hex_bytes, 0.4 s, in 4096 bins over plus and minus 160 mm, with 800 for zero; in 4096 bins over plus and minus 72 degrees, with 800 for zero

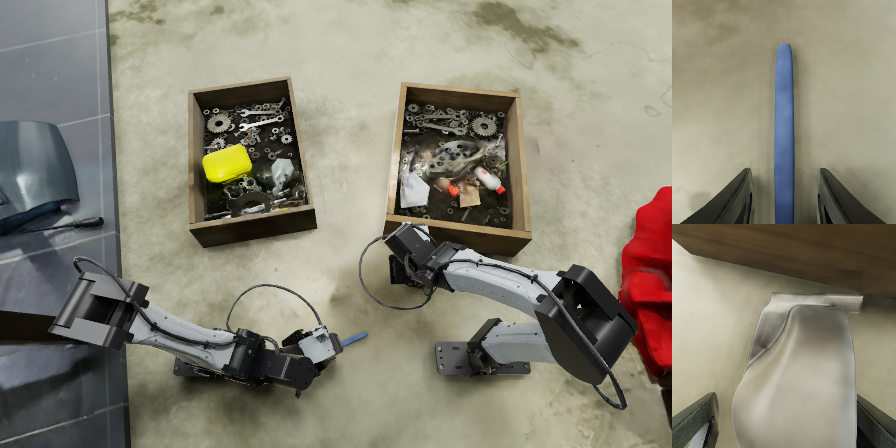R 164 884 335, -2 92 39, 100 -1 7, 71. L -38 898 142, 64 71 29, 40 1 -92, 37. Camera 916, -2 89 46, 100 2 0

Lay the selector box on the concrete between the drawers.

804801805802802809830800800800800800800A27
